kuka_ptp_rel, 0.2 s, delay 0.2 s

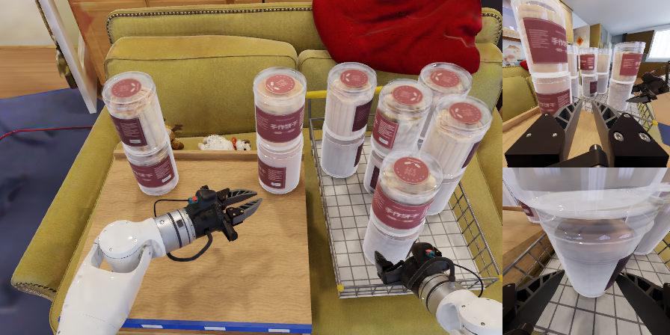R joints -116 -50 97 -112 35 27 6, 473 -287 111, 83 21 -52, 24 -97 0, 82. L joints 73 -60 -71 -83 -28 5 -49, 544 33 231, 48 -87 -12, -87 -49 0, 16. Camera 4 -1 966, 65 4 -76, 1 -100 -4

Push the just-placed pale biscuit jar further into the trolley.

R: PTP_REL {A1 5.00, A2 -0.77, A3 -2.95, A4 2.59, A5 -0.53, A6 1.31, A7 -0.41}
R: GRIP(80.1)
L: PTP_REL {A1 1.16, A2 1.81, A3 -2.82, A4 1.44, A5 -0.66, A6 -0.10, A7 -0.16}
L: GRIP(0.0)
